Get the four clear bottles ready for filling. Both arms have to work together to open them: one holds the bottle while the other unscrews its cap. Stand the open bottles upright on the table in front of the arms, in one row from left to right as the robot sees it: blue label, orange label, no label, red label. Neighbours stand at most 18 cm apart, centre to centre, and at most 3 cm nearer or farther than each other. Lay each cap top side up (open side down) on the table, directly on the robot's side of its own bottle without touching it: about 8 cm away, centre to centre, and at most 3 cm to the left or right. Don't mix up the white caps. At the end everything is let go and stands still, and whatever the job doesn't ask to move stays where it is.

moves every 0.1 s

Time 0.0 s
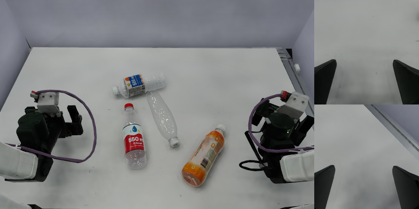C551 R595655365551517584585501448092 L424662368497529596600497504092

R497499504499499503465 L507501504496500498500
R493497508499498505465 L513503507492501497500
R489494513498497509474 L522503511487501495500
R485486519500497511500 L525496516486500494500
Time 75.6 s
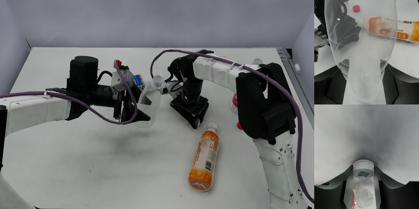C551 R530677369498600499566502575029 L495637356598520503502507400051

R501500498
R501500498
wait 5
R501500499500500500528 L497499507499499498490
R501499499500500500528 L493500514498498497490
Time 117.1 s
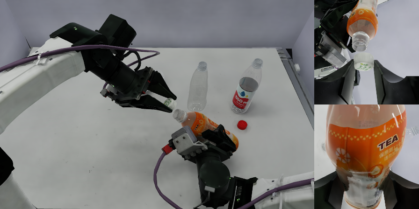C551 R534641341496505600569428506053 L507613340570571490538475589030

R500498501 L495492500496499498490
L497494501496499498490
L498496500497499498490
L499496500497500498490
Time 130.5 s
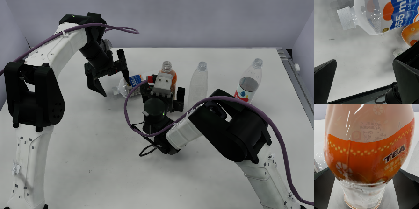C551 R506655395522496597597501478089 L464654393530595511592468520091

L500493503502501498500
L501495501
L501497500
L501498500
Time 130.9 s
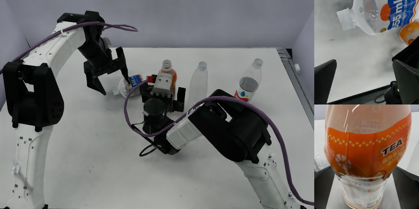C551 R506655395522496597597501478091 L464653393531594512592467520091

R498497494499500500500 L501497501504506500500
R497494488497500501500 L501497503507511500500
R495492478495500501500 L500496505510517501500
R493488469493500502500 L500495507513520501500
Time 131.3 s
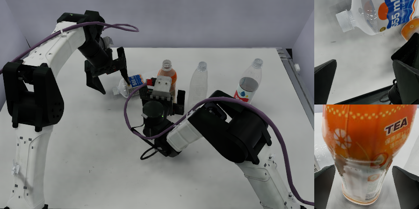C551 R506658392521500598598498479091 L464653394532594513594467511091

R490475462493501504500 L499494509515523501500
R491467458493503506500 L499492510516525501500
R497472469495504505500 L500492508513519500500
R503477473493501504465 L499491508514520500500
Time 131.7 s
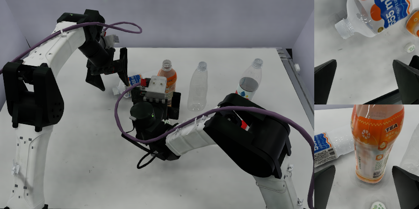C551 R500650382517506598598503483086 L463653395534593516594468489091

R507483476491498504465 L499490510515521500500
R507481475488493505474 L498490511517524500500
R503472476488489509500 L498489511518526500500
R498469477487485512500 L499489511518526500500
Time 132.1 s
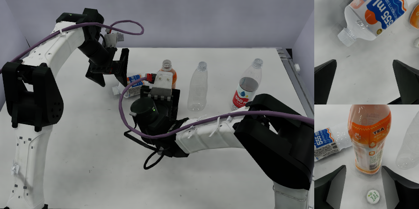C551 R501644376510516598599508489056 L462653398537591519589470466091

R496472477486483513500 L500490510518527500500
R497478477484481512500 L502490509518527500500
R498480476483481512500 L504491509518528500500
R500479475482481512500 L505491509518528499500
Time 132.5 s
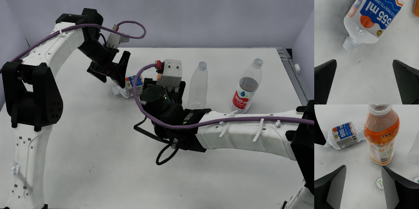C551 R498636371491526596598519504056 L462654399541589520580476445091

R501477474482482513500 L506491509519528499500
R500475471482481514500 L507493508518528499500
R499473472483482514500 L508494507517527499500
R499475478487486511500 L508490506515521498500
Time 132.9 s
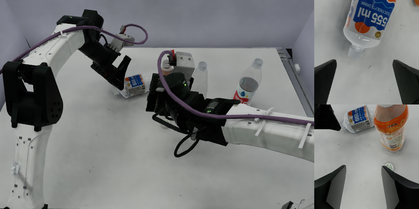C551 R499630363469541586593534517056 L463655401547586521562485423091

R498474481490488511500 L509491505513518498500
R497474483492490510500 L509493504512516498500
R498473485493491510500 L509492503511515498500
R500470489496493509500 L510492502510513498500
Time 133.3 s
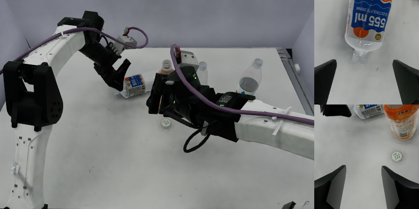C551 R498629358458548577588542523056 L464656403549585520551491414091

R500468491497495509500 L510491501509512498500
R500469493498496508500 L511491500508511498500
R500470493499496508500 L512491499507511498500
R501471494499497508500 L513491499507511497500
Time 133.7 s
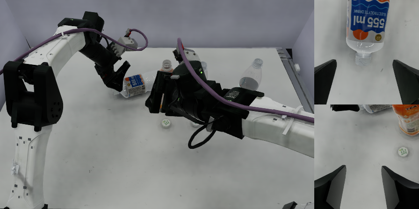C551 R497626355451549572585547525056 L464656403551584520544495410091

R502471494500497508500 L513492499507511497500
R502471496500498507500 L512493499506509497500
R502473499502499506500 L511493498505507498500
R502474501502500505500 L510493498503505498500
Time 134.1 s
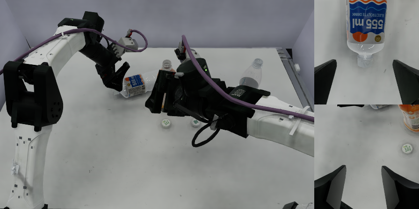C551 R497625353448550569583550527056 L465656404552583520539498408091

R503476502503501504500 L510494497503503498500
R503476502503502504500 L509493497502503498500
R503476503504502504500 L509493497502502497500
R503475503504502504500 L508492498502502497500
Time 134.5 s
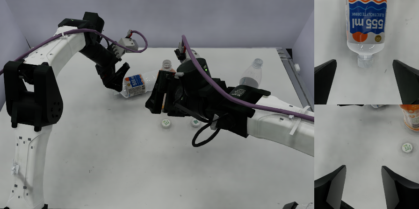C551 R497625353448551569583550527056 L465656404552583520538498408091

R503475503504502505500 L509492497502502497500
R502475503504502505500 L509492497502502498500
R502475503504502505500 L510492497502503498500
R502475503504502504500 L509492497502502498500
R502475503504502504500 L509492497502502498500
R502475503504502504500 L509492498502502498500
R502475503504502504500 L508492498502502498500
R502475503504502504500 L508492498502502498500
R502477503504502504500 L508492498502502498500
R503485502503502503500 L509492497502502498500
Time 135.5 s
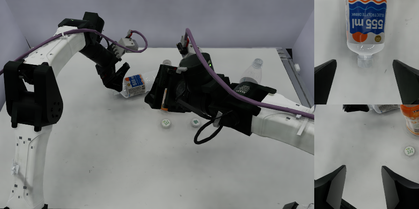C551 R497620353446547570581551528056 L465656404553583520538498407091

R503495502 L509492497502502498500
R503502503 L508492498502502498500
R502504503 L508492498502502498500
R502504503 L507492498502502498500
R502504503 L507492498502502498500
R502504503 L507492498502502498500
R502504503 L507492498502502498500
R502503503 L507492498502502498500
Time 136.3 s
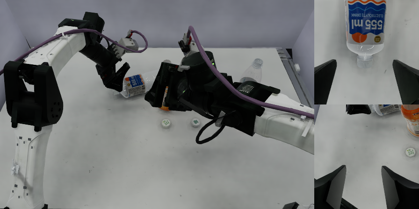C551 R497618353446546570580552528056 L465656404553583520538498407091

R502504503 L507492498502502498500
R502504502 L505493498
R501503502 L503493499
R501504502 L501494500
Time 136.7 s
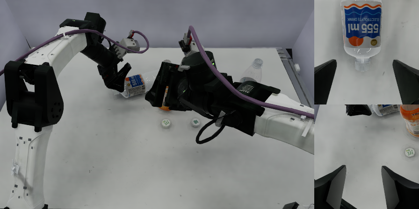C551 R498618353446546571581552528056 L467656403554582519536498407091

R501503502 L500494501
R501503502 L500494500
R501504501 L500494500
R501504501 L500494500
R501504501 L500494500
R501504501 L500494500
R501504501 L500494500
R501504501 L500494500
R501503501 L500496501
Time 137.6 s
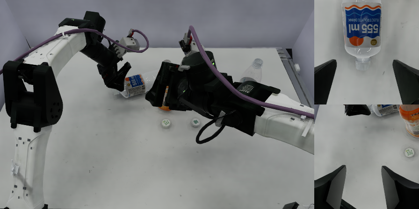C551 R498618353447545571581552527056 L467654403555581520536499407091

R500503501
R500503501
R500503500
R500503500
R500503500 L506507504
R500503500 L512512507
R500503500 L519521511
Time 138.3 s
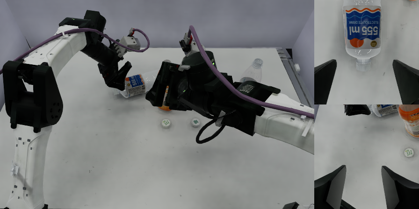C551 R498618354447545571581552527056 L468654403555581521535500406091

R500503500 L522529513
R500503500 L520533515
R500503500 L515537513497497501500
R500503500 L511534513497496501500
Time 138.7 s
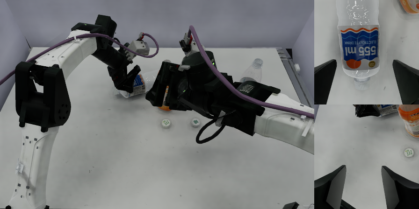C551 R498618354447545571581552527056 L475658405556580520533500406091

R500503500 L508529512498496501500
R500503500 L506525512499496502500
R500503500 L506524511499497502500
R500503500 L505524510499497502500
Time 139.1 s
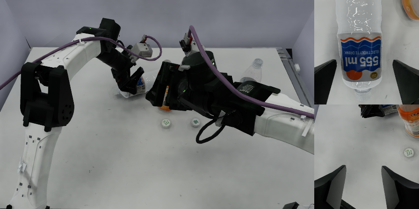C551 R498618354447546571581552527056 L478662406557580520533500406091

R500503500 L504524509498497502500
R500502500 L503525509498496502500
L503525509498496503500
L501523508498496503500
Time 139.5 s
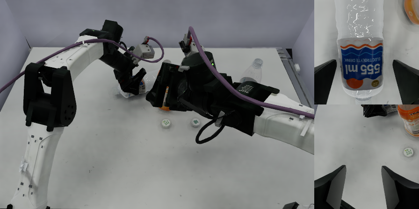C551 R498619354447546571581552527056 L479664407557579521534500406091

L500521507498497503500
L498519507498497503500
L496518507498497503500
L496518506498496503500
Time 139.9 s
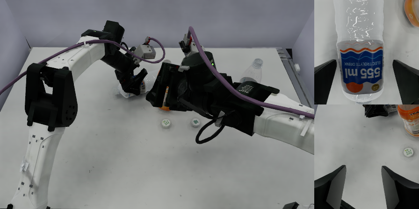C551 R498619354447546571581552527056 L480665407558579520533500406091

L496519505498497503500
L496519505498497503500
L496519505497497503500
L496519504497497504500
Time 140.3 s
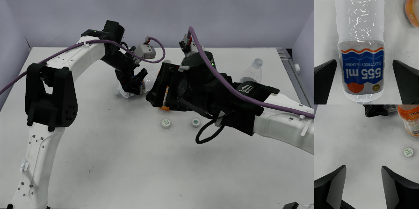C551 R498619354447546571581552527056 L480664408558579521533501406091

L496519504497497504500
L495520503497497504500
L495520503497497504500
L495520503497497504500
L500500500500500500500
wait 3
L499507501499499501500
L496516502497497502500
L495521502496496503500
L495521502497496503500
L496520502497497503500
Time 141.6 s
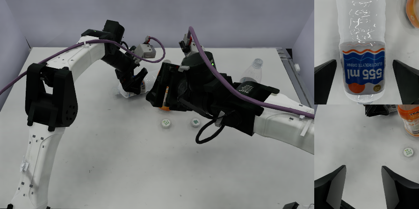C551 R498619354447546571581552527056 L481664408558579522534501406091

L495521502497497503500
L495519501496497503500
L495519501496497503500
L495519501496497503500
L495519501496497503500
L495519501496497503500
L496518501497497503500
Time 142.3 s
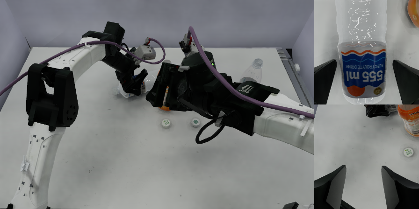C551 R498619354447546571581552527056 L481666408558579521534500406091

L496513501498498503500
L498505502
L498499503
L499499502
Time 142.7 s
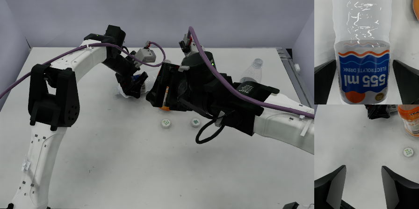C551 R498619354447546571581552527056 L480670408556581520535499407091

L499498502
L499499502
L499499502
L499499502
L499499502
L499498502
L499498502
L499498502
L499499502501499501460
L500498502501499500460
L500498502501500500460
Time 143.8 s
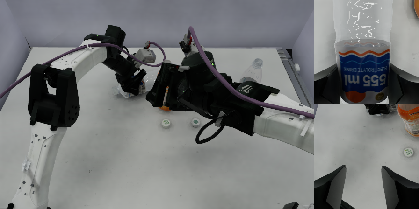C551 R498619354447546571581552527056 L480670408555581520536499407058

L499498502501500500460
L500498502501500500460
L500498502501500500460
L500498502501500500460
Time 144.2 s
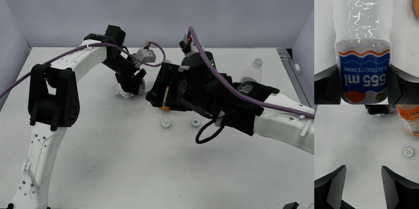C551 R498619354447546571581552527056 L480670408555581520536499407057

R499500500 L500491502
R498500500499499500500 L500484502
R498501501 L500472501
R497501501 L499463500
R497501501499499501500 L498466495496494500490
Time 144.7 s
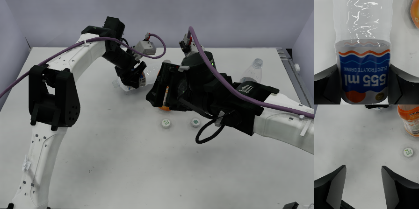C551 R498619354447546571581552527056 L480661411556579524536502407057

R496500501 L496472490491488500490
R496500501 L495482484487482500490
R495500502499498501500 L494483484486479500490
R495500502 L495481486487476499490
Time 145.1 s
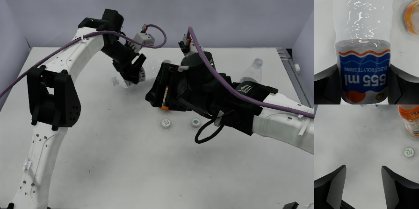C551 R498619354447546571581552527056 L479657409553582524550493414057

R494500502498498502500 L497474486488475498490
R494498502 L499469487490474497490
R494497502499498502500 L500464486492473497490
R493496502 L500461485493472496490
